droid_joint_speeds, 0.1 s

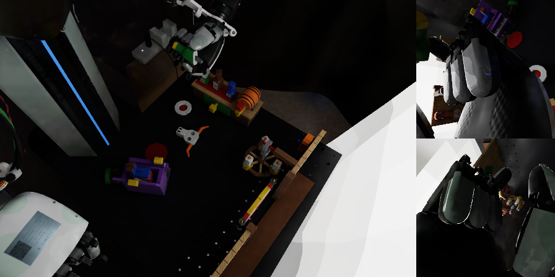R joints 28 -34 48 -29 -53 -50, 429 -281 215, -1 42 -91, -100 -2 0, 24, tips 38 97 70, 40 47 74, 24 75 5, 40 72 -8, 55 71 -20. L joints 34 -39 57 -84 54 -13, 356 98 250, 53 -73 45, -11 -58 -81, 21, tips 18 -95 80, 18 -48 81, 14 -73 18, 31 -74 7, 48 -74 -3. Camera 628 -214 665, -28 38 -88, 80 59 0

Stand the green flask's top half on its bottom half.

[0.00, 0.00, 0.00, 0.00, 0.00, 0.00, 0.70, 0.000, 0.000, 0.000, 0.000, 0.000, 0.000, 0.000, 0.000, 0.000, 0.000, 0.000, 0.000, 0.000, 0.000, 0.000, 0.50, 0.10, -0.05, -0.57, 0.31, -0.04, 1.00, 0.000, 0.000, 0.000, 0.000, 0.000, 0.000, 0.000, 0.000, 0.000, 0.000, 0.000, 0.000, 0.000, 0.000, 0.000]
